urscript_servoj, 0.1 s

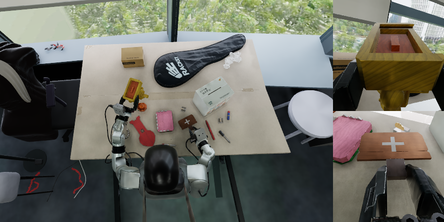R joints 13 1 -21 -50 -13 44 54, 233 -165 57, 83 37 -41, 41 -91 0, 22. L joints -25 28 7 -11 -42 17 -12, 392 141 200, 88 -39 26, -44 -88 18, 62. Camera 3 -15 1039, 33 -2 -94, -6 -100 0
servoj([0.2296, 0.0089, -0.3588, -0.8688, -0.2195, 0.7721, 0.9476]) # right
rq_move(187) # right
servoj([-0.4417, 0.4818, 0.1284, -0.1925, -0.7252, 0.2951, -0.2103]) # left
rq_move(61) # left

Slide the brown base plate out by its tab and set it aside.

servoj([0.3561, 0.0861, -0.4007, -0.8349, -0.1798, 0.6100, 0.9164]) # right
rq_move(255) # right
rq_move(189) # left
